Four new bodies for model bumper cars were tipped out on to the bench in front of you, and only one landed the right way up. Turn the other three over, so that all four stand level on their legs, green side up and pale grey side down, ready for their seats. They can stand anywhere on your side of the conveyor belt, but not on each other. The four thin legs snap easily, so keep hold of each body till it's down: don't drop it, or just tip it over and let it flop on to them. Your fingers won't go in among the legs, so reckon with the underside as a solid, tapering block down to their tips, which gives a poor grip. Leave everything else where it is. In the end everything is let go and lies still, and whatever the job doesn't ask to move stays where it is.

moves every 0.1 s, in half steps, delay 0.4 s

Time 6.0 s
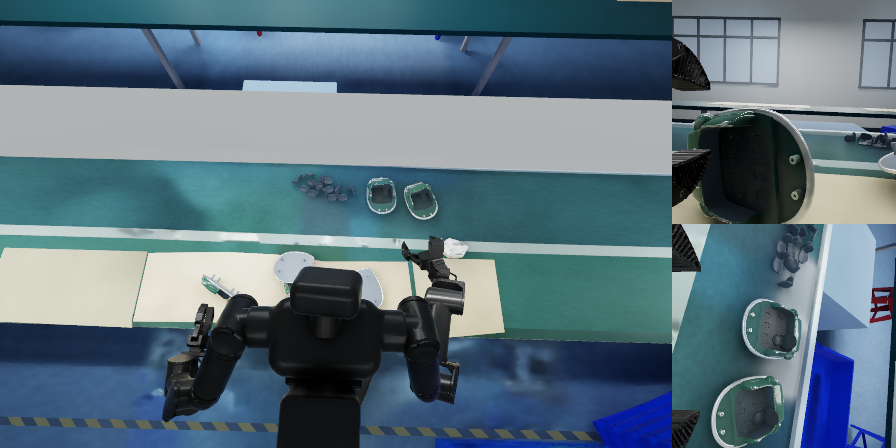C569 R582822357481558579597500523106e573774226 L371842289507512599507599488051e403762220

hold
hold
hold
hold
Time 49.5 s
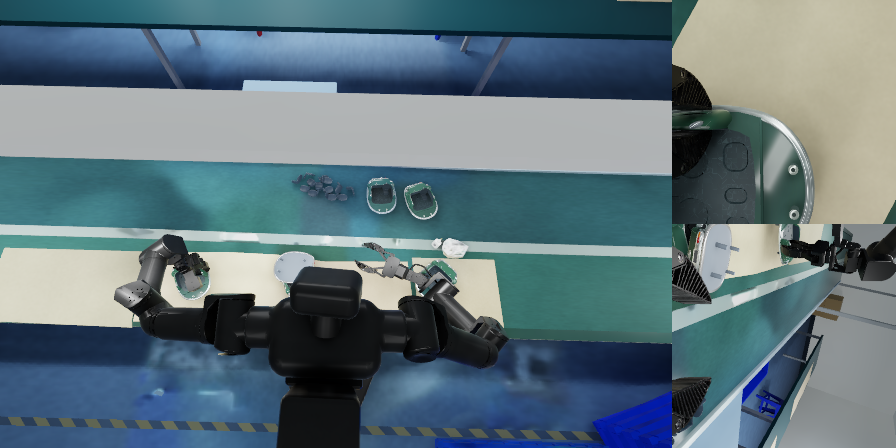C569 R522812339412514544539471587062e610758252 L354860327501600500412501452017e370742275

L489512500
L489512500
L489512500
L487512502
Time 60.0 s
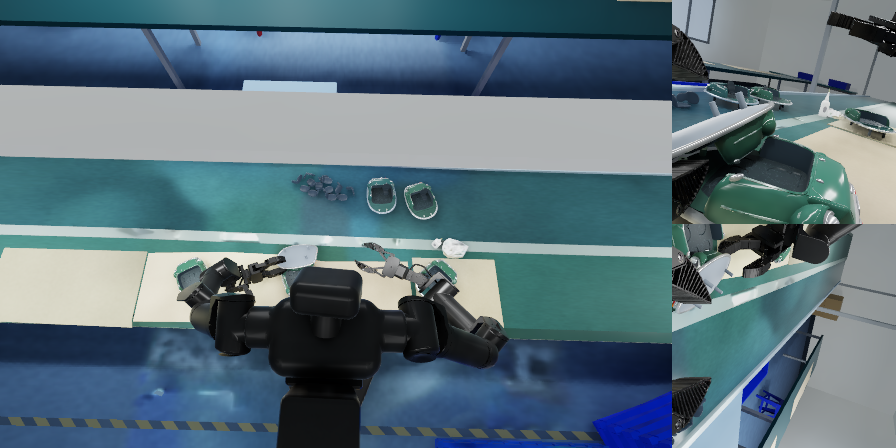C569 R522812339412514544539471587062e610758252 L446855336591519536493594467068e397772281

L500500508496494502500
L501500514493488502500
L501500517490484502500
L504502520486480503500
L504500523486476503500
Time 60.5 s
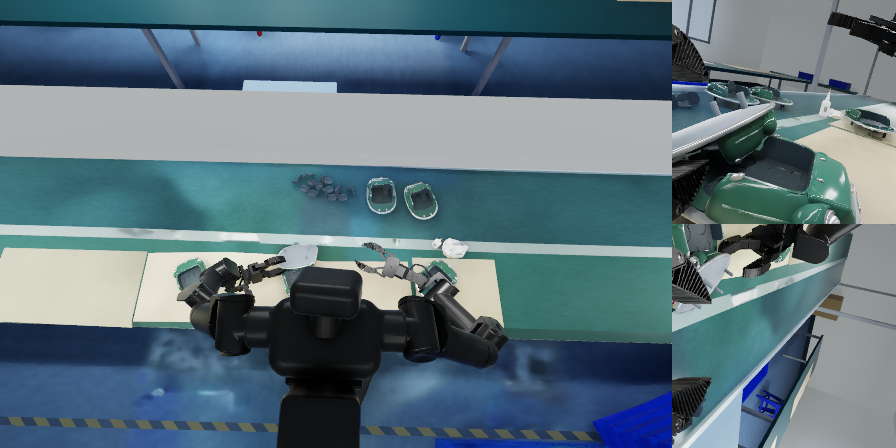C569 R522812339412514544539471587062e610758252 L446855337591520537493594467068e397772281

L502502518487478505500
L502502507492486503500
L503502506493490502500
L503504508493488502500
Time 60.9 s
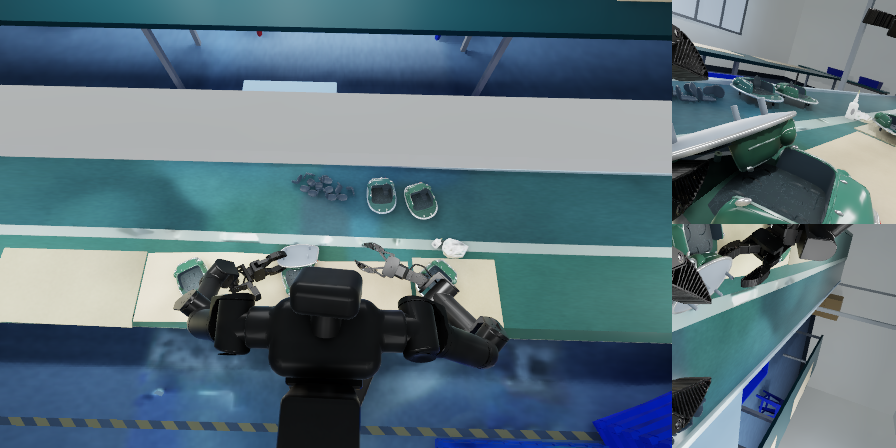C569 R522812339412514544539471587062e610758252 L447856343584525547496591459068e395772275

L505502510493488502500
L504502507493490502500
L503502508494490500500
L505504510494490500500
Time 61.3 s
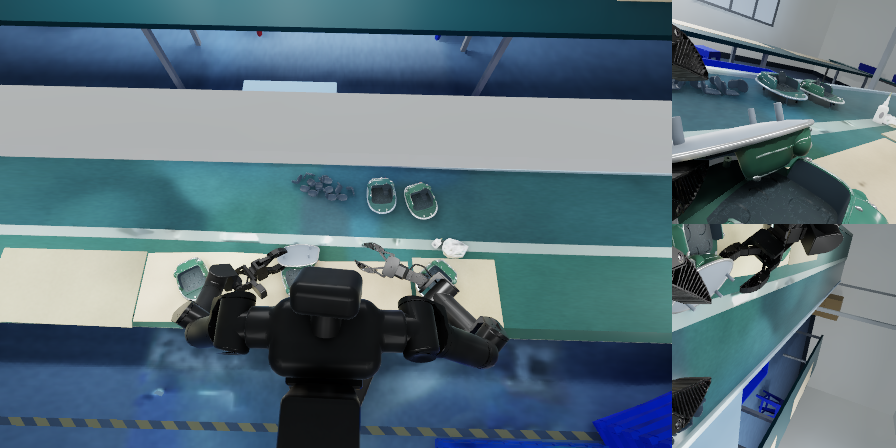C569 R522812339412514544539471587062e610758252 L447856346578531555498588453068e394772267

L506502505494492500500
L503500500
L503500497
L503502497
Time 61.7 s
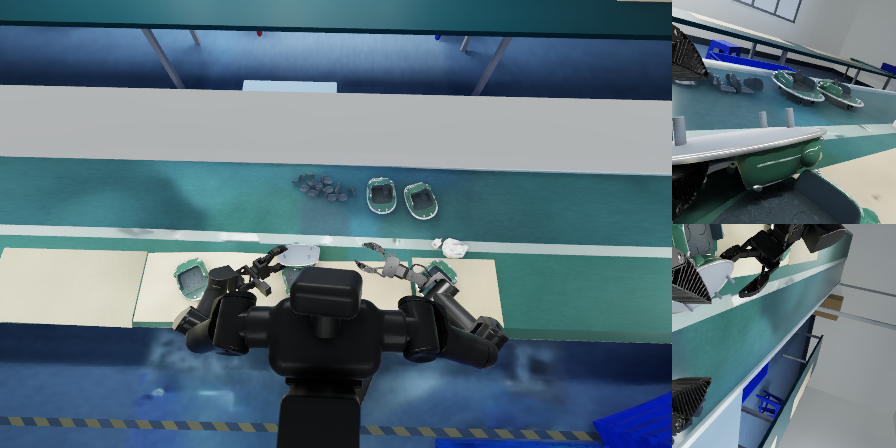C569 R522812339412514544539471587062e610758252 L447857349573535559501586449068e394772262

L503502497
L503500497
hold
hold
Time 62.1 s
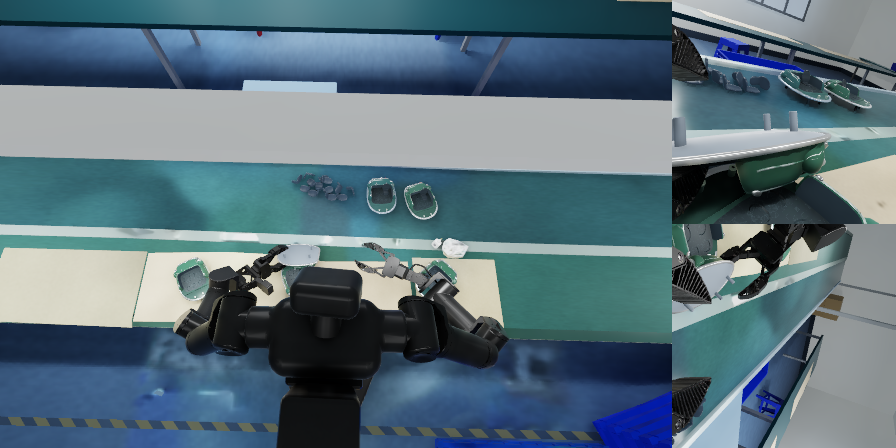C569 R522812339412514544539471587062e610758252 L447857349571536560502585447068e395773260

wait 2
L500502497500500500460
L500504497500500500460
L501506496500500500460
L503508497500500500460
L503506497500502500464
L503506497500502500464
L504494496501502501464
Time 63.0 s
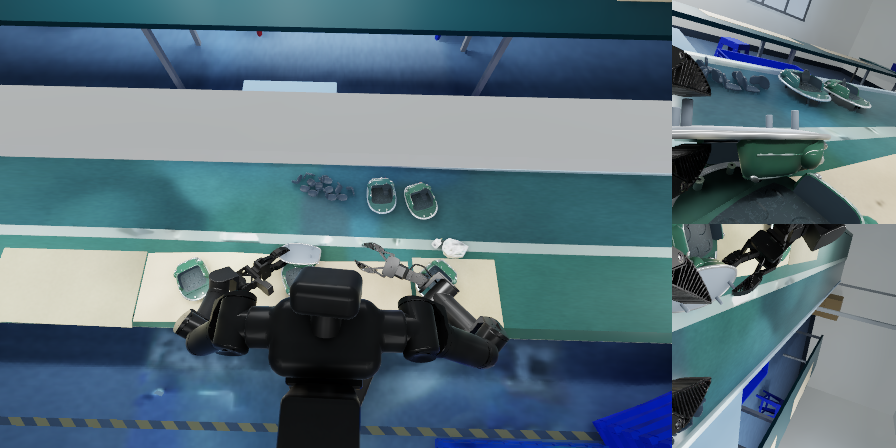C569 R522812339412514544539471587062e610758252 L447857349571536561502585447038e395773260

L503480494
L501462493
L500448497
L500450500
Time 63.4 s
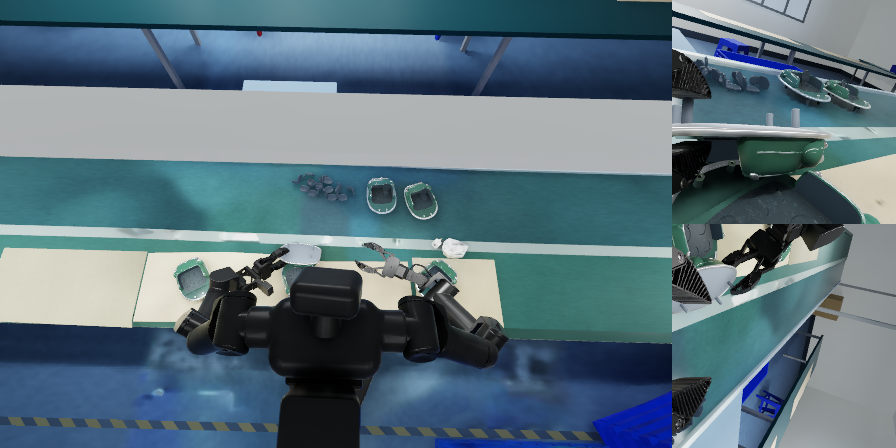C569 R522812339412514544539471587062e610758252 L448857348571535561503585447036e395773260

L500458500
L499476501
L499486504
L500492506
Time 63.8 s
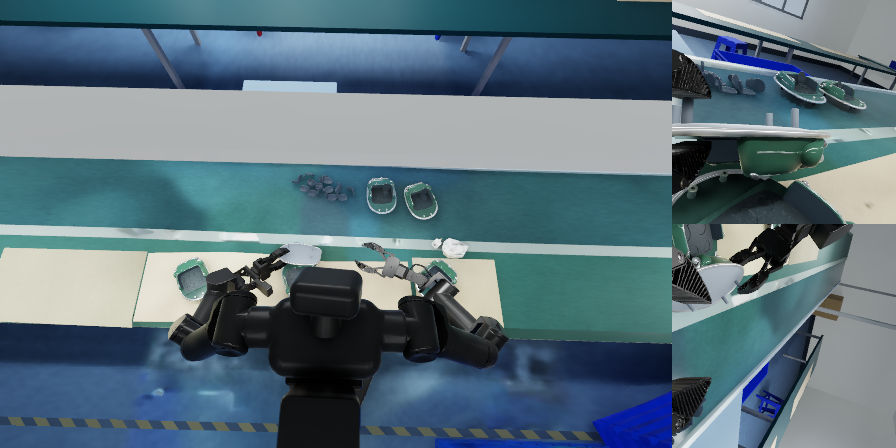C569 R522812339412514544539471587062e610758252 L448851347571536560501585447036e392770255

L500492506
L500492506
L499494504
L500494503
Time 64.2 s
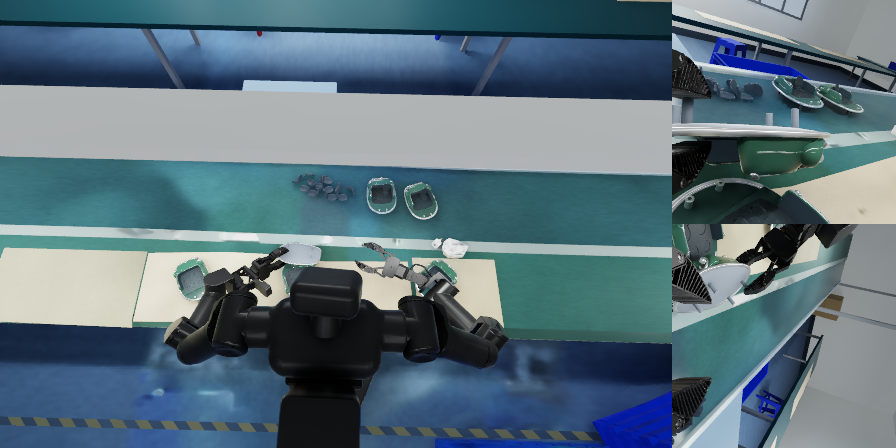C569 R522812339412514544539471587062e610758252 L448848346571536560501585447036e390768253

L500496503
hold
hold
hold
R504504493507502496488 L507490498496498499490
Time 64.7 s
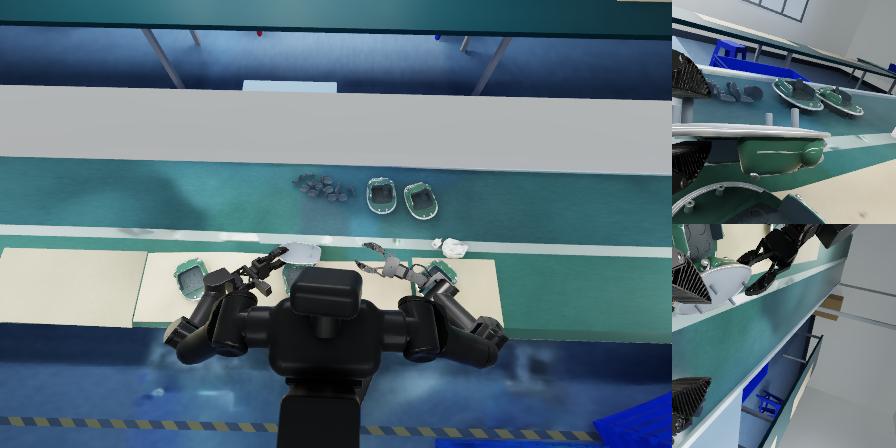C569 R522812339412514544539471587062e610758252 L448847347571536560502585448036e390768253

R507506487511504491488 L513480498493498499490
R510508474518506487491 L534472493484496499490
R513508466525508482500 L551472490476494499490
R514510461525508479500 L569470485472494495490
R514506461525508479500 L573476483470492494490
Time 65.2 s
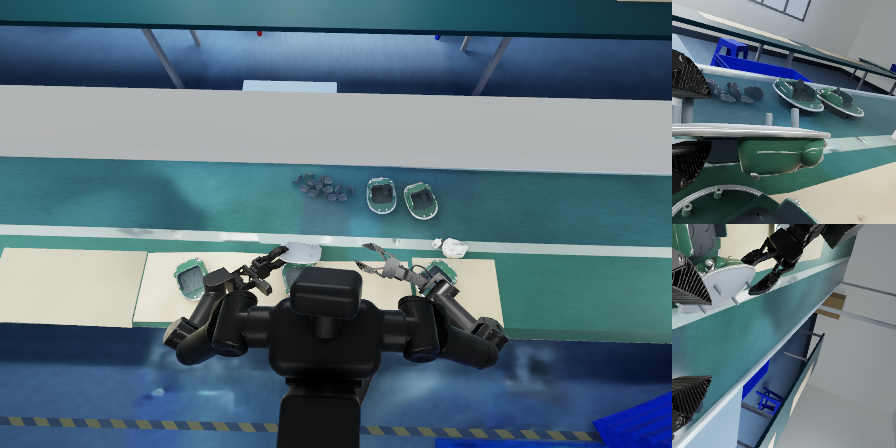C569 R522813338412515546540468586057e610757250 L449846347571536560503584446036e390768251

R509502476517506488500 L551482490481494496490
R509500473515506490500 L551482490481494496490
R513500471522508482500 L562486486470492497490
R509500473515506487500 L555482488480496495490
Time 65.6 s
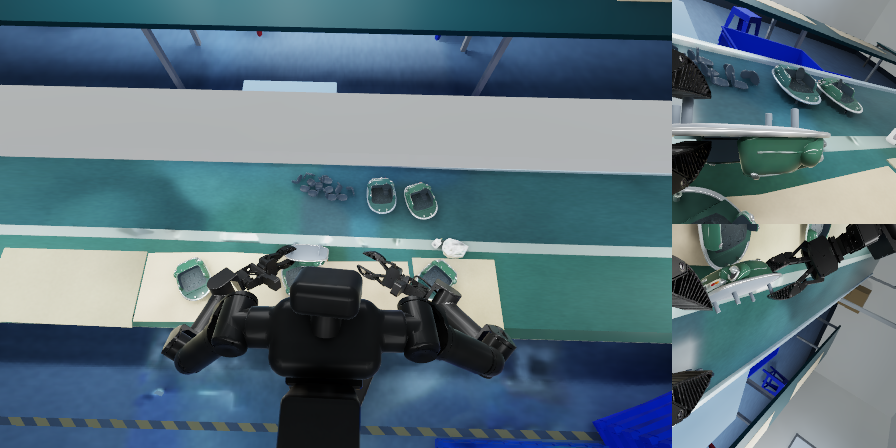C569 R525815332418518554538447576051e612753245 L458841345569547556506573431036e391767244

R509498473517506488500 L558480488480496495490
R513500468522508482500 L562486486470494497490
R508500474514506488500 L559478489481496494490
R508500474517506488500 L558478494483496495490
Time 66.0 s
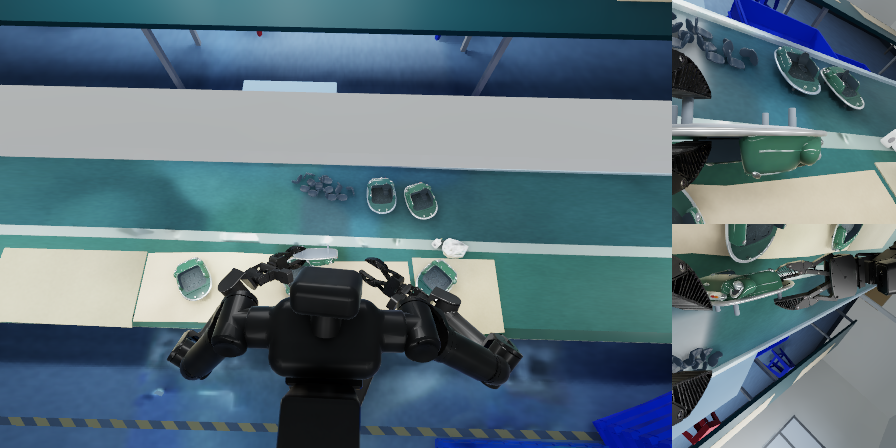C569 R527815326422518560535434566051e613749239 L469838344567555551511560421036e396769240

R513500471525508482500 L563484488470494497490
R508502474514506488500 L558478491480496495490
R508516480514506488500 L556476495483496495490e550526505
R511530480525508482500 L563484488472494498490
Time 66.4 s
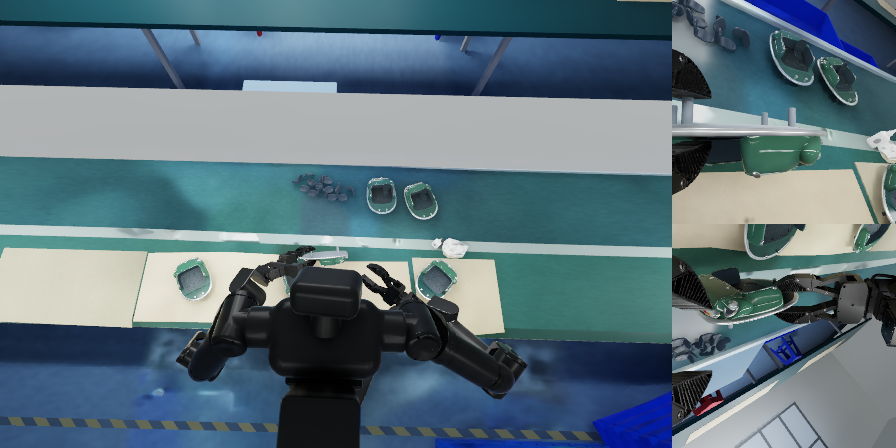C569 R529815321427517566531422554051e613745233 L478836342566561544516546413036e402773239

R506528481514508488500e471516467 L559478492480496495490
R504542484514508488500 L554476495483496495490
R509560487523508484500 L555484491474494498490
R505552491515508490500 L555480491483496495490e524516536
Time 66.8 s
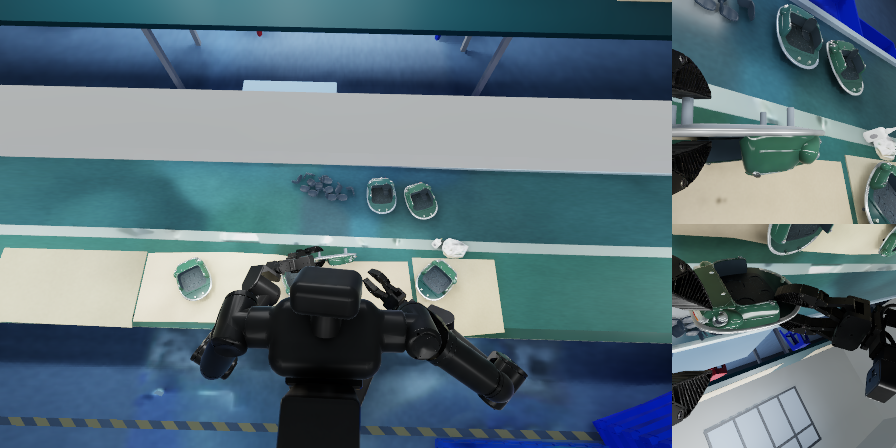C569 R531816316432515572523411540051e610745227 L488834339564568535520529406036e411778240

R504552493515508487500 L542480496490498496490e507510534
R505560491522508482500 L529490492489500500490
R503554491515506487500 L530488495491500497490
R501556496517506488500 L518492498
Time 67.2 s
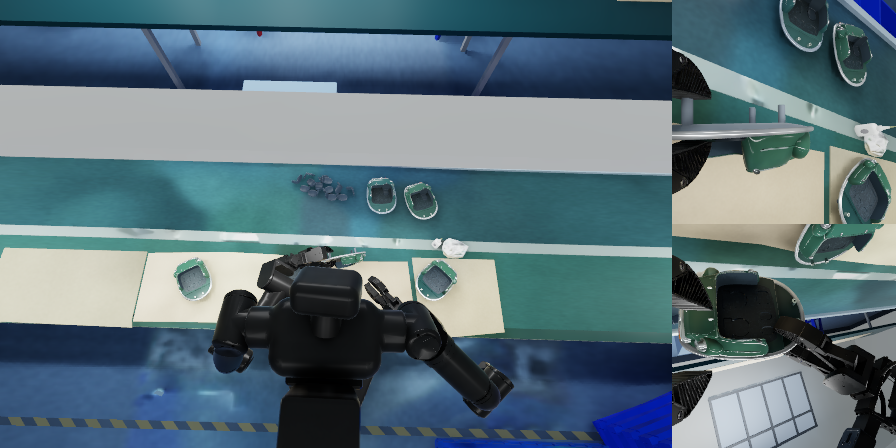C569 R532826313437511577516405527051e602751222 L499831338565571527526513404035e421782245

R501558499522508485500 L506498497e486500515
R497548500514506488500 L503500497e481498515
R489530517507504493500 L503496497
R485522527507502496500 L506496497
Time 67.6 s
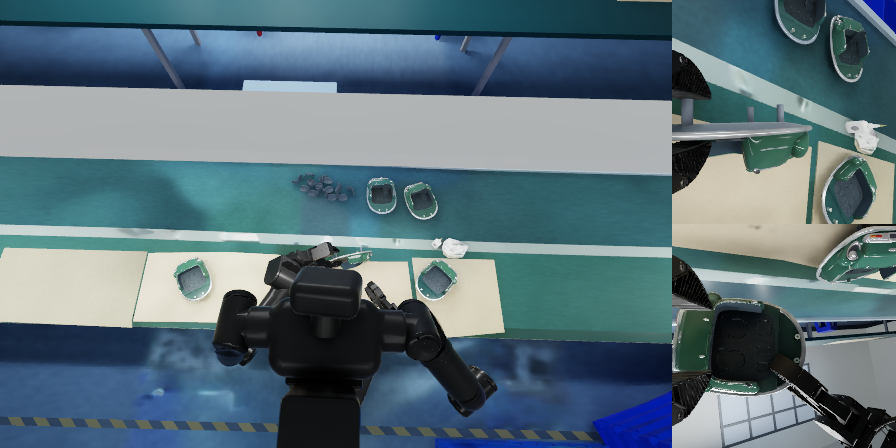C569 R533836311442507581506401513051e594758221 L504829338565572523527506404035e422784250

R481518526507502496500 L504498496
R488514522504502496500 L504498496
R488506519 L503500497e486498512
R489502517 Le484498515
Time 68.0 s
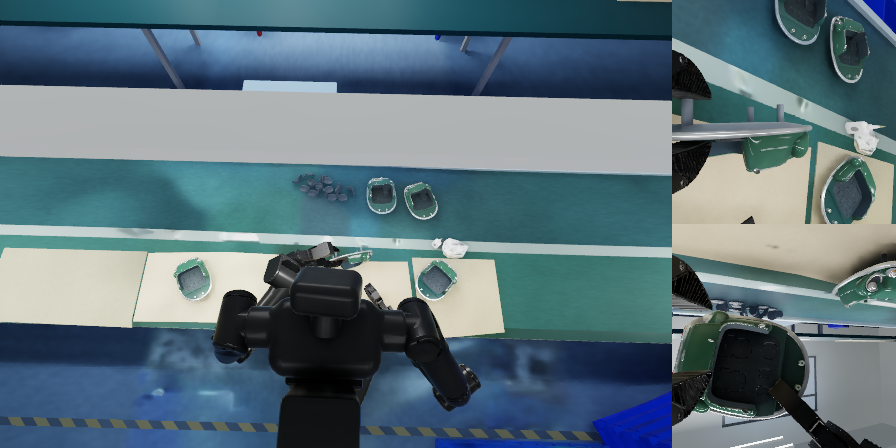C569 R532845312445503583499400503051e586766223 L504829338565572523527506404035e420784252

R489500515
R491500513
R491500513
R491500513
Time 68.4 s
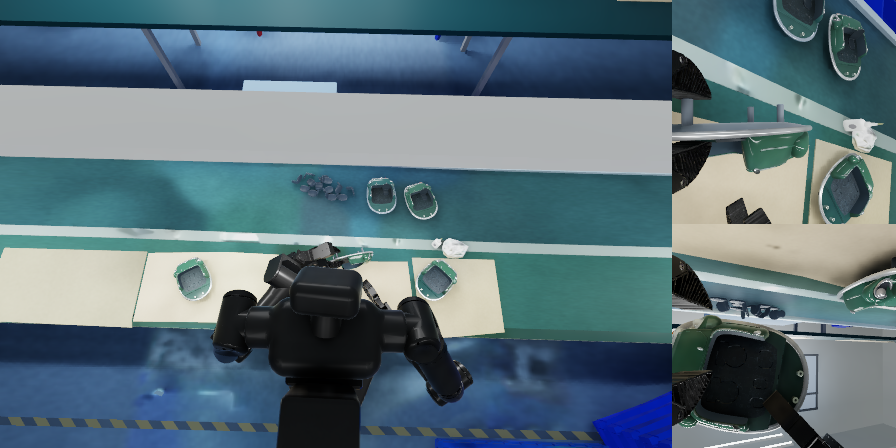C569 R530847316446503584497400501051e583769225 L504829337565572523527506404035e420784252

R492500512
R493500507
R496500504 Le492498509
Le492498509
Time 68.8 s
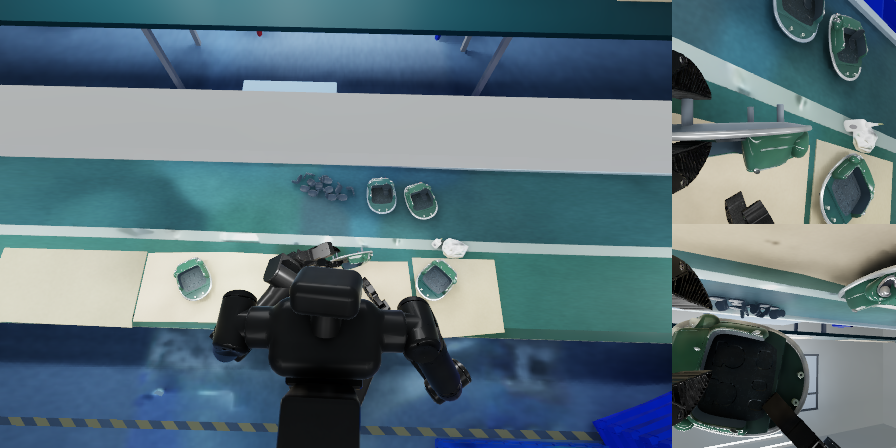C569 R528847318446503584497400501051e582770226 L504829337565572523527506404035e419783253

hold
hold
hold
hold
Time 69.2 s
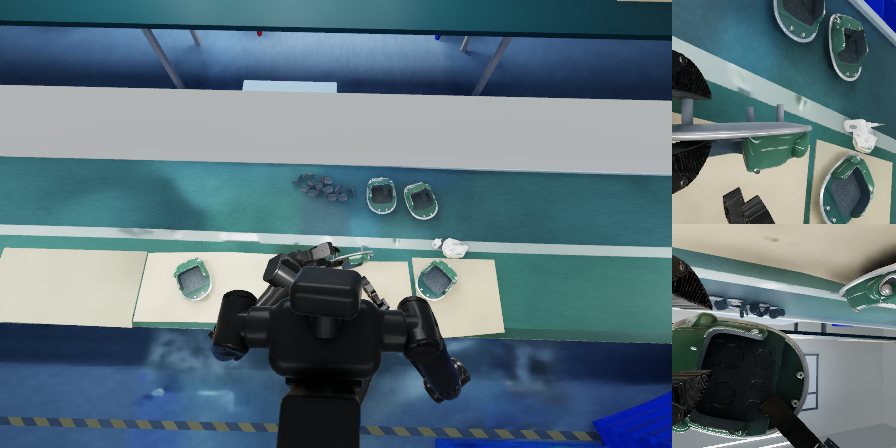C569 R527847319446503584497400501051e581771227 L504829337565572523527506404035e418783254

R490506507502502507500
R482512513502502513500
R470518527502504521500
R463522537502506527500
R459520544502506521500
R468512544502504515500
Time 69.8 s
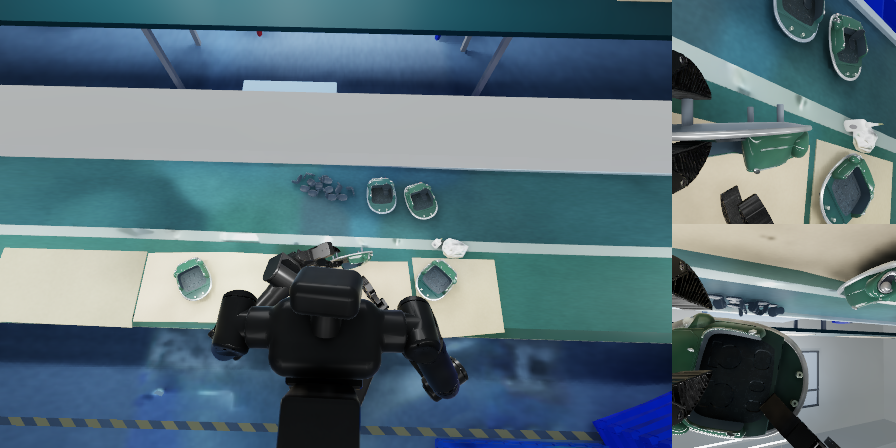C569 R526848320446500584500400500051e579773229 L504829337565572523527506404035e417783254

R477506536500502511500
R484504529
R488498524
R489498520
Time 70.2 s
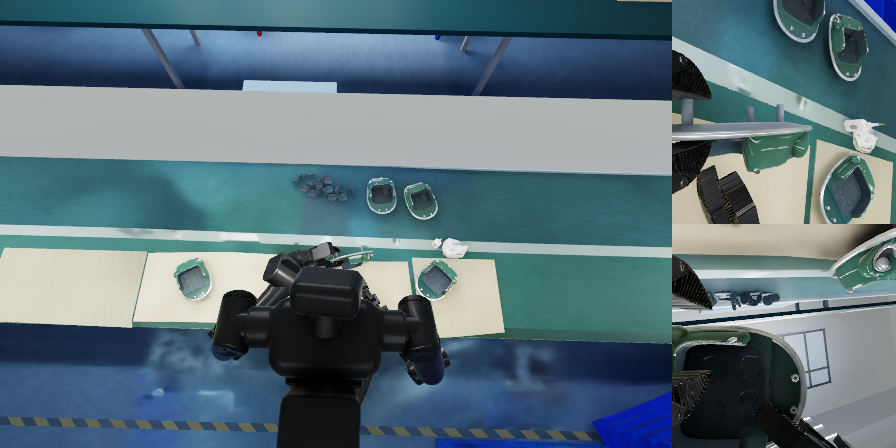C569 R518851327450491586516401499051e570780238 L504829337565572523527506404035e417783254

R492496517501502501500
R493498516e505502518
R497498509e510502515
R492498506501498499460
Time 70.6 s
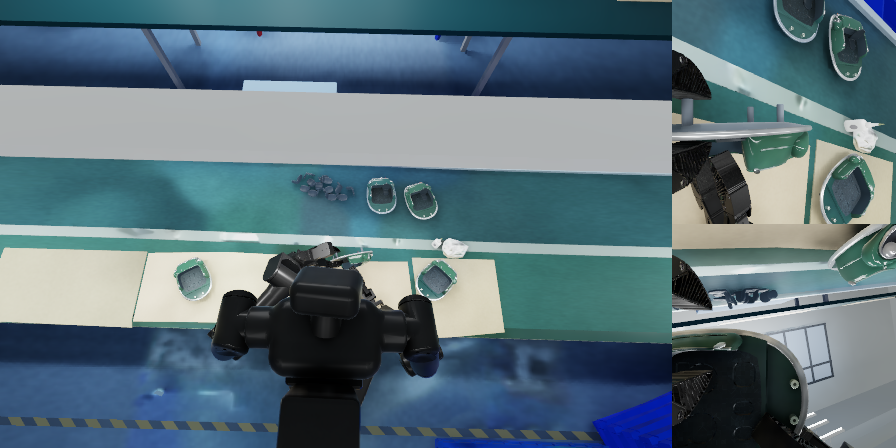C569 R515852332450489586519402499051e567782243 L504829337565572523527506404035e417783254

R493498510500500500460
R495496514501500501460
R497498509501500501477
R499498504500500500484
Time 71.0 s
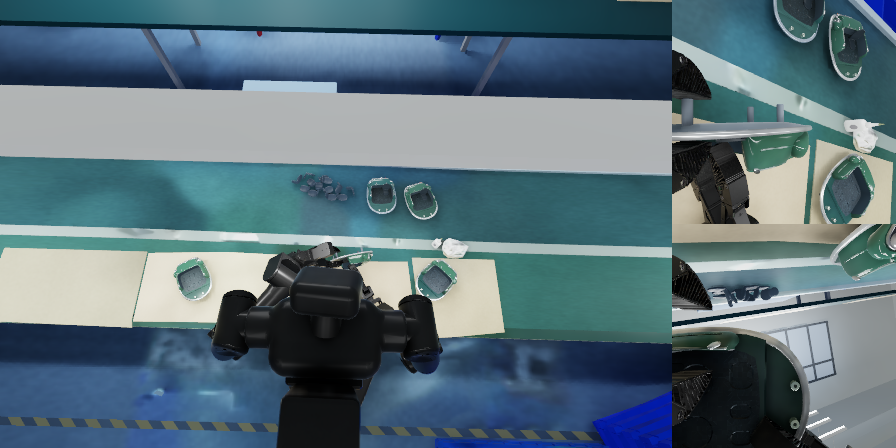C569 R514852334451489586520402498047e567783246 L504829337565572523527506404035e417783254

R500498503500500500484
R501498501500502500484
L503500497
Re507500504
